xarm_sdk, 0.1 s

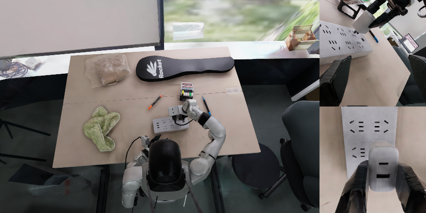R 320 -99 87, -2 24 -97, 99 12 1, 29. L 196 6 97, 66 -75 -5, -49 -48 73, 69. Camera -29 13 1066, 39 0 -92, -4 -100 -2
right.set_servo_cartesian([320.5, -98.8, 86.7, 179.1, -14.1, 97.2])
right.set_gripper_position(296)
left.set_servo_cartesian([196.0, 6.4, 96.7, 93.9, -43.2, 39.0])
left.set_gripper_position(713)

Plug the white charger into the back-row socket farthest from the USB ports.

right.set_servo_cartesian([318.5, -97.9, 83.0, 179.6, -14.2, 97.2])
right.set_gripper_position(0)
left.set_servo_cartesian([196.0, 6.4, 96.7, 93.9, -43.2, 39.1])
left.set_gripper_position(716)
